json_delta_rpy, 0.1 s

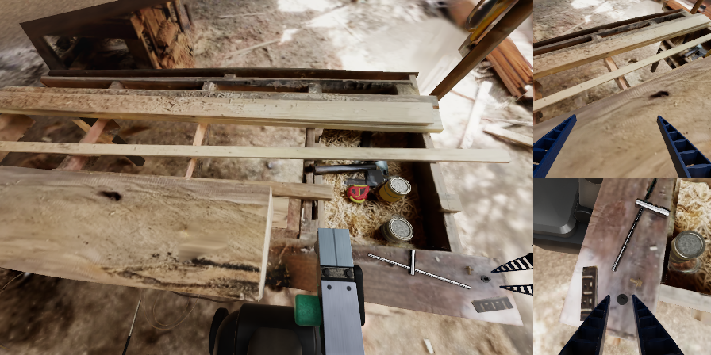R 175 -501 50, -9 50 -86, 99 17 -1, 27. L 247 510 326, 70 -40 -59, -48 -88 2, 101. Camera 134 2 599, 46 8 -88, 6 -100 -6

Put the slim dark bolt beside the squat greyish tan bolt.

{"right": {"position": {"x": 0.8, "y": -1.3, "z": 3.4}, "rotation": {"roll": -0.1, "pitch": -0.2, "yaw": -0.1}, "grip": 0.28}}
